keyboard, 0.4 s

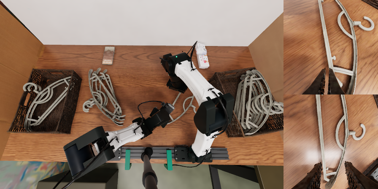R 212 657 274, 37 92 -10, 78 -37 -50, 31. L 139 713 165, 59 64 50, 71 -12 -69, 7. Camera 791, -1 93 36, 100 1 0

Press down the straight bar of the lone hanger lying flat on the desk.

-
